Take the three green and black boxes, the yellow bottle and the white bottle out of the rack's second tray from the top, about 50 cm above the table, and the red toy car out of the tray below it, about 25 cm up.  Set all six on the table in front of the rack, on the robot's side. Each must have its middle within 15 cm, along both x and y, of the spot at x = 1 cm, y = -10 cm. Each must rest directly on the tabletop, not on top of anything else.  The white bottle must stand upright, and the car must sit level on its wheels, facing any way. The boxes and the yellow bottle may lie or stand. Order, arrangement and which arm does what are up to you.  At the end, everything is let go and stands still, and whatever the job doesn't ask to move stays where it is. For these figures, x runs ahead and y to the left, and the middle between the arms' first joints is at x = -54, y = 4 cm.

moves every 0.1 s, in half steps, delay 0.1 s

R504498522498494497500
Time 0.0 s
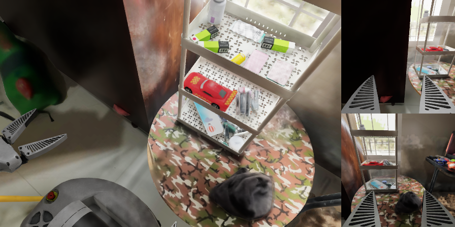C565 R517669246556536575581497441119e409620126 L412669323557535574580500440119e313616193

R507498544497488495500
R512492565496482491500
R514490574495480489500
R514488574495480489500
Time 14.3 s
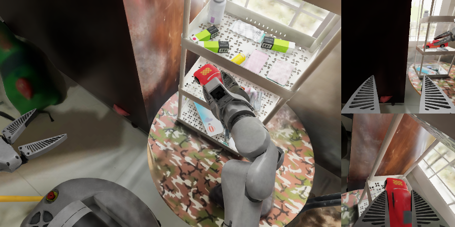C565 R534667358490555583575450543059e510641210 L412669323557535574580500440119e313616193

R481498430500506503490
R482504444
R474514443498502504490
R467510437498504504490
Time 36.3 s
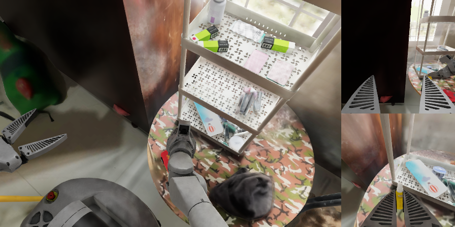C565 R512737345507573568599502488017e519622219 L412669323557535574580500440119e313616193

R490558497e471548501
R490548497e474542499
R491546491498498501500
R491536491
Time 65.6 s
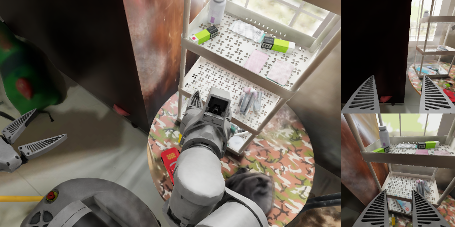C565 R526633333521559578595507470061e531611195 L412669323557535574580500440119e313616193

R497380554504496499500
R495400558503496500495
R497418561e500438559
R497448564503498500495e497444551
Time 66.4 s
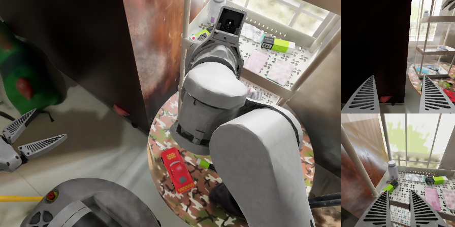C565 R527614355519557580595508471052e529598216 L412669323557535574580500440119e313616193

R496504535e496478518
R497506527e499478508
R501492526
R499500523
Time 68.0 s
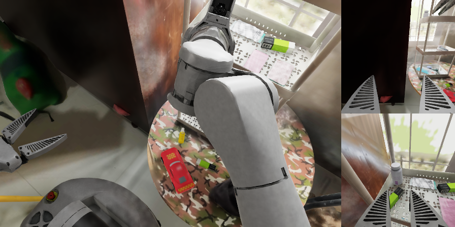C565 R526618366520557580595508471052e526594224 L412669323557535574580500440119e313616193

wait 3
R497504507
R495508513
R496512518
R500518520
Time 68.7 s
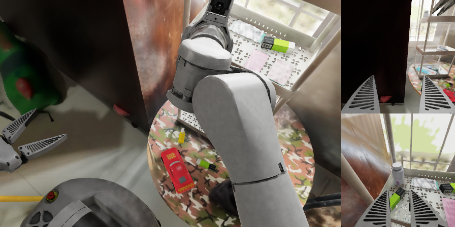C565 R525620369519557580595509471052e526594225 L412669323557535574580500440119e313616193

R500520517
R500522514
R501514509
R503512508
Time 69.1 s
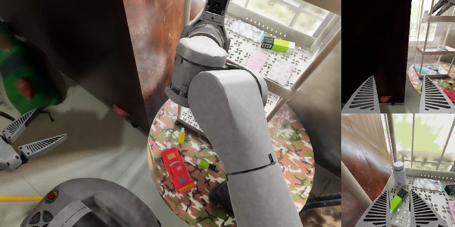C565 R525622371519557580595509471052e524595227 L412669323557535574580500440119e313616193

R504514509
R503512505
R505510504e502496496
R506510505e503494498
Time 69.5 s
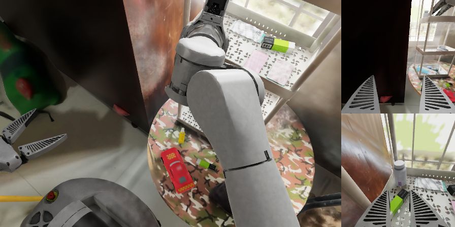C565 R524626373519558579595508471052e524596228 L412669323557535574580500440119e313616193

R507500507
R505500504
R502504503
R503508505
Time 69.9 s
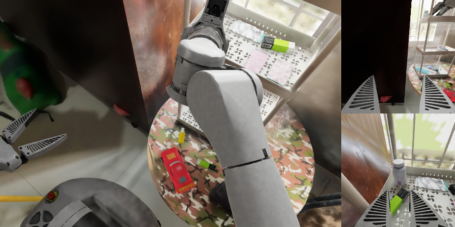C565 R525626374519557580595509471052e524595228 L412669323557535574580500440119e313616193

R506508505
R505506504500502497495
R503504500500502497495
R503504498499500498492
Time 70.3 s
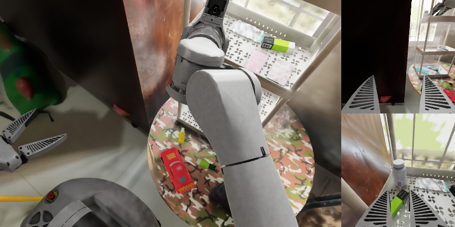C565 R525626374520557580595509471046e523596228 L412669323557535574580500440119e313616193

R504504499500500500492
R504504499500500500492
R504502499499500498492
R503500498500500500492
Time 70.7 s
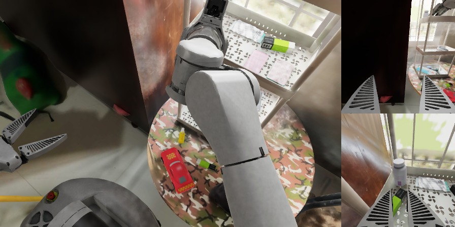C565 R525627374520557580595509471033e523596228 L412669323557535574580500440119e313616193

R502500499500500500492
R500500500500500500492
R500500500500500500492
R500500500500500500492
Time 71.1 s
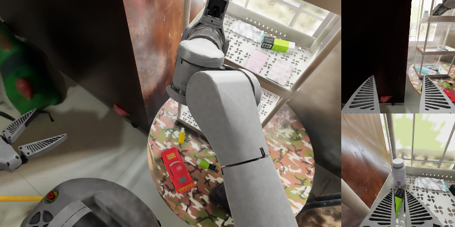C565 R526627374520557580595508471021e524596228 L412669323557535574580500440119e313616193

R500500500500500500492
R500500500500500500492
R500500500500500500492
R500500500500500500493
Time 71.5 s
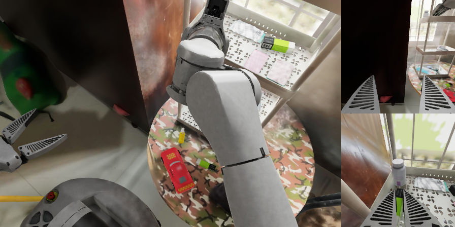C565 R526626374520557580595508471017e523596228 L412669323557535574580500440119e313616193

R500500500500500500495
R500500500500500500495
R500502500500500500506
R500502500
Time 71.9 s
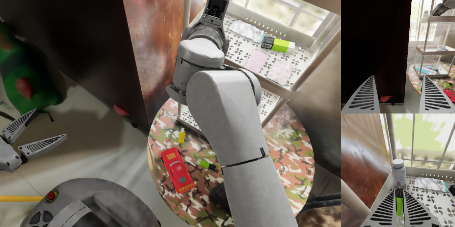C565 R526626374520557580595508470016e523595228 L412669323557535574580500440119e313616193

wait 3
R498490501
R498478501
R499472498
R498468497
R498470494
R499470491
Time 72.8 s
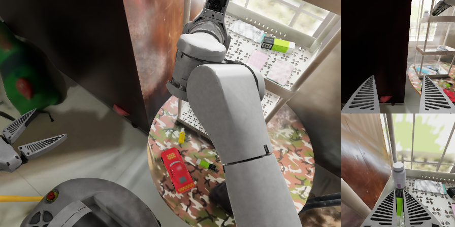C565 R526622374520557580595508471016e524594228 L412669323557535574580500440119e313616193

R500466486504500499500
R499464481
R501478487
R499490496
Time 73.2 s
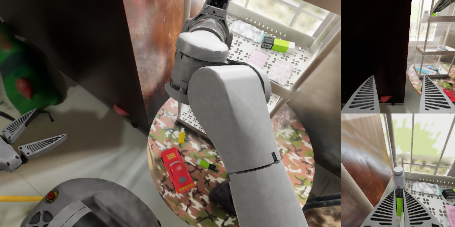C565 R526617371520556581595508471016e525592226 L412669323557535574580500440119e313616193

R497494500
R497494500
R497494500
R497494500
R497496500
hold
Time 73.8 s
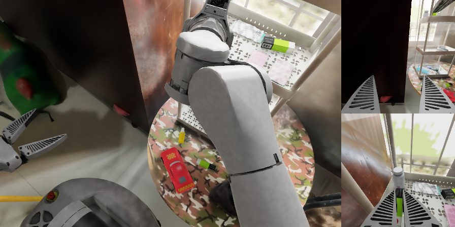C565 R526617371520556581595508471016e525592226 L412669323557535574580500440119e313616193

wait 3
R500494500
R500488503
R501484502
R500484500
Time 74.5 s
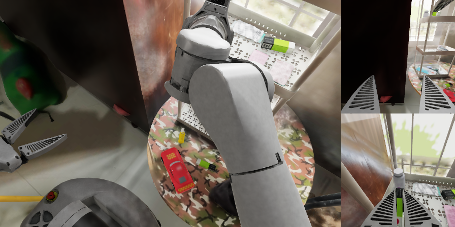C565 R525615371520556581595509471015e525591226 L412669323557535574580500440119e313616193

R501484494
R499486488
R492486471500496500500
R487488455500494500500
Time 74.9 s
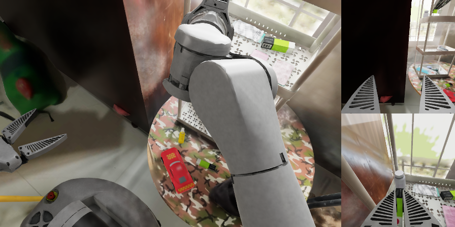C565 R523611367518555581596509473015e527590223 L412669323557535574580500440119e313616193

R485494442498494501500
R481500432498494501500
R488504442498496501500
R490516445498496501500e520500446
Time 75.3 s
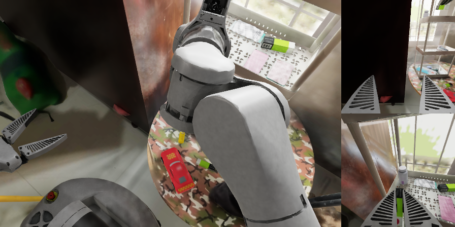C565 R518610355513556582597510477015e531590214 L412669323557535574580500440119e313616193

R485526442498494501500e520502439
R490530448
R494538457498498501500
R496560466498496501500
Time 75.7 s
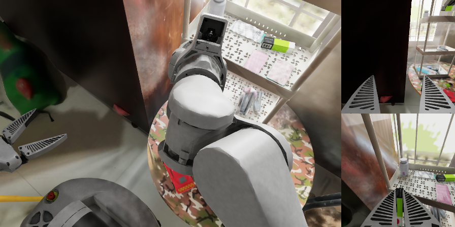C565 R516615347511557582597511480015e534592205 L412669323557535574580500440119e313616193

R499570474
R505564479497500500500
R504568485
R506574488497498500500
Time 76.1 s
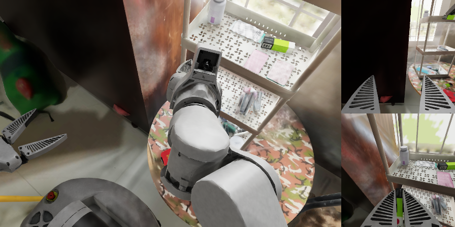C565 R515626342509557581598511482015e534597198 L412669323557535574580500440119e313616193

R505582487
R506558491
R505558494498500501500
R508568497497498500500
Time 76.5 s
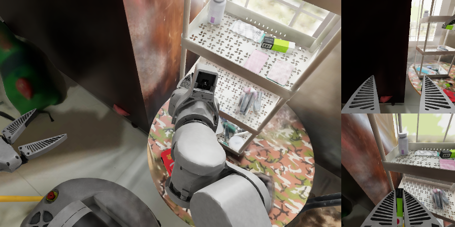C565 R515638341508558581598511483015e534602195 L412669323557535574580500440119e313616193

R508582494
R508558497
R508560497
R509570499497498500500
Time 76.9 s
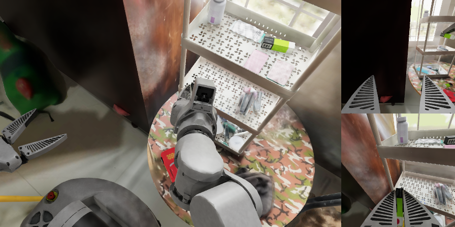C565 R516652340507559580598511484015e533608192 L412669323557535574580500440119e313616193

R509584496e487544492
R508556497e489536495
R500568493
R505572497
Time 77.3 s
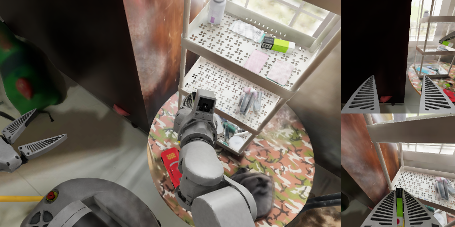C565 R517662340506560580598511484015e531613191 L412669323557535574580500440119e313616193

R506582498497498500500
R503558498
R502558499
R506570501497500500500
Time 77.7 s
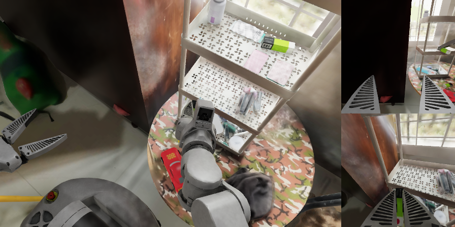C565 R519674340506560579598511485015e530618190 L412669323557535574580500440119e313616193

R504584499
R503554500e486532500
R500556497497498500500e484534499
R502576496
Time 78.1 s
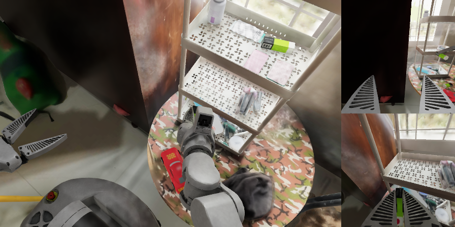C565 R520687340506562579598511485015e527624191 L412669323557535574580500440119e313616193

R501588494
R500558497
R500558497497498500500
R503570500
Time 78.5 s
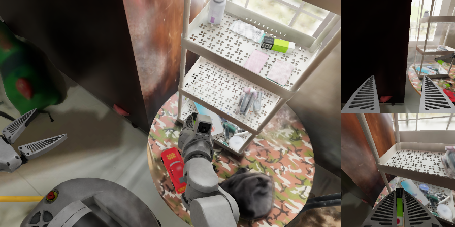C565 R521700340505563578598510485015e524629192 L412669323557535574580500440119e313616193

R502582499
R500556500499498498500
R499556498
R503568500497496500500
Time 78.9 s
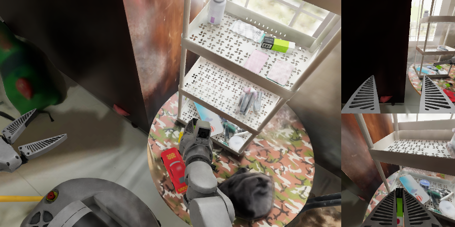C565 R522709341505563578598510486015e522632193 L412669323557535574580500440119e313616193

R500584497
R500554500e476534507
R496556498e470536507
R495578493
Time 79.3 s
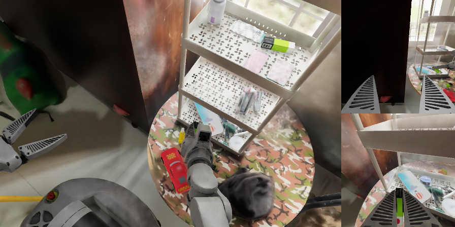C565 R523721341504564577599510487015e517638196 L412669323557535574580500440119e313616193

R497588495
R496558498
R494552499497498500500
R497554500
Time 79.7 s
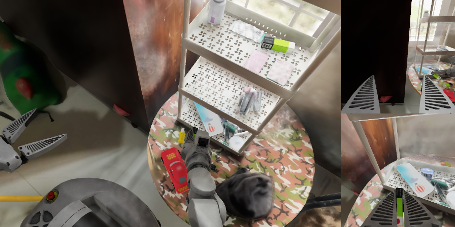C565 R524733341504564576598511486015e512643198 L412669323557535574580500440119e313616193

R496554498
R494546499
R493538497
R493532497
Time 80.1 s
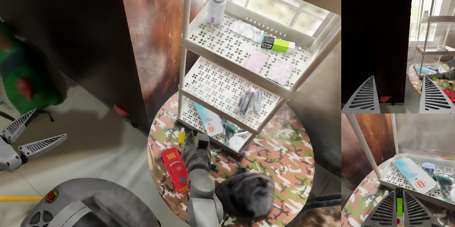C565 R524742342504565576598511486015e508646202 L412669323557535574580500440119e313616193

R493528497
R492524496
R492520496
R494518495
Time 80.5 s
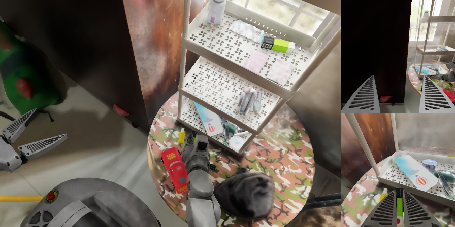C565 R524745342504565576598511486015e506647203 L412669323557535574580500440119e313616193

R495518496
R495518496
R492518496
R492514496
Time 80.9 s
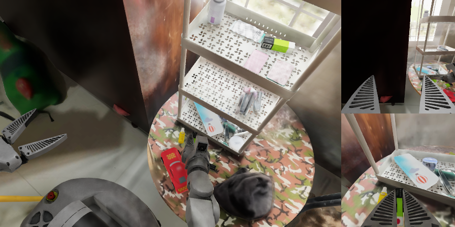C565 R524747342504565576598511486015e505648204 L412669323557535574580500440119e313616193

R492510496499496498522
R495506496499496498522
R495506496499498498513
R496506498e490508497
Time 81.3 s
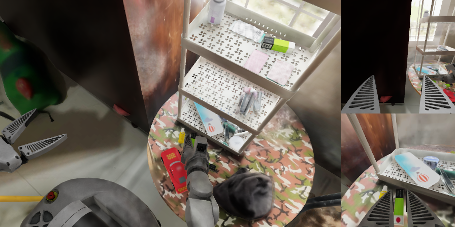C565 R524748341503565576599511487035e504648204 L412669323557535574580500440119e313616193

R498506497
R493510493
R498504497
hold
